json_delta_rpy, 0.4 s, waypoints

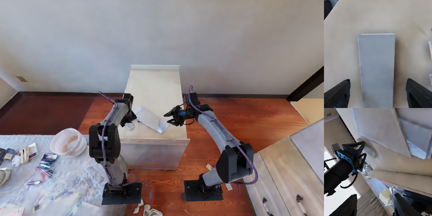R 329 -28 441, 19 78 -60, -50 -44 -74, 39. L 385 239 318, 17 17 -97, 64 -77 -2, 60. Camera -78 30 1046, 63 -4 -78, -3 -100 2

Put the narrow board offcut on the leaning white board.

{"right": {"grip": 0.45}, "left": {"position": {"x": -2.3, "y": -0.1, "z": -12.7}, "rotation": {"roll": -0.3, "pitch": -0.6, "yaw": 0.5}, "grip": 0.19}}
